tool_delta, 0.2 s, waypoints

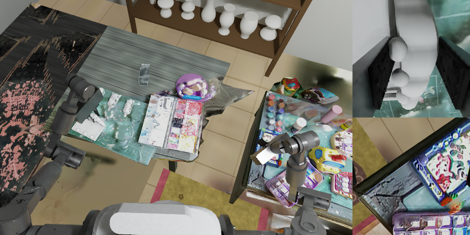R 411 1112 393, 1 96 28, 80 -18 57, 94. L -400 1107 565, -1 100 0, 50 0 86, 33. Camera 1314, 1 89 46, 100 -1 0

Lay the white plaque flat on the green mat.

R500500500500500500500 L459506498500499485467
